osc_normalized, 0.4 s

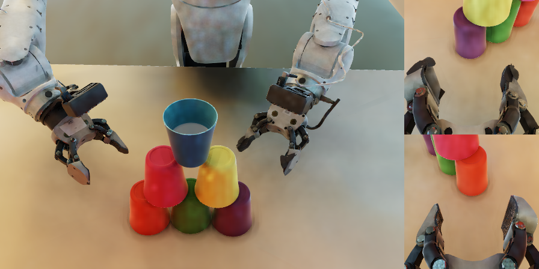R 527 -183 87, 53 71 -46, 80 -60 -1, 87. L 504 105 84, 71 -53 -46, -59 -81 0, 83. Camera 959 -10 595, -71 0 -70, 0 100 1

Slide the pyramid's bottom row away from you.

[-0.028, -0.032, 0.056, -0.003, 0.004, 0.004, -0.45, -0.037, 0.023, 0.063, 0.000, 0.000, 0.000, -0.40]
